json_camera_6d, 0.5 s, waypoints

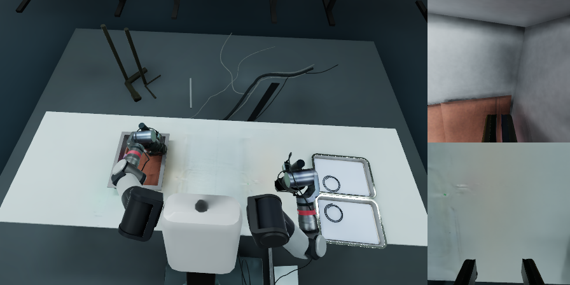R 356 232 1198, -3 35 94, 100 5 1, 45. L -326 71 1455, 19 40 89, 98 -14 -15, 1. Camera 1343, 1 -47 -88
{"right": {"position": [0.356, 0.232, 1.198], "rotation": [0.040, -0.935, 0.353, 0.999, 0.047, 0.011], "gripper": 0.045}, "left": {"position": [-0.326, 0.071, 1.455], "rotation": [-0.062, -0.904, 0.423, 0.979, -0.137, -0.151], "gripper": 0.001}}

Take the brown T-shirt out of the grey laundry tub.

{"right": {"position": [0.356, 0.232, 1.198], "rotation": [0.040, -0.935, 0.353, 0.999, 0.047, 0.011], "gripper": 0.045}, "left": {"position": [-0.330, 0.074, 1.456], "rotation": [-0.083, -0.903, 0.421, 0.985, -0.139, -0.103], "gripper": 0.025}}
